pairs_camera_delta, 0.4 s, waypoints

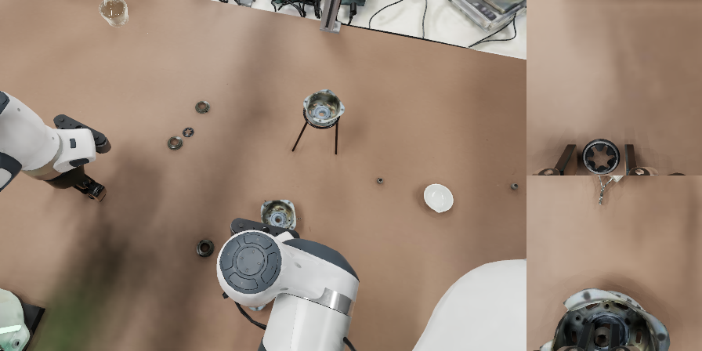R -17 231 696, 0 39 92, 97 23 -9, 14. L -402 38 793, -1 39 92, 89 42 -17, 39. Camera 757, 0 -39 -92

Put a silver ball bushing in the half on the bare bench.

R: position x=+3 y=+2 z=-2 rotation rx=-0.1 ry=+0.1 rz=-0.1 grip=-14 | L: position x=-1 y=+2 z=+1 rotation rx=-0.2 ry=+0.0 rz=-0.1 grip=-1
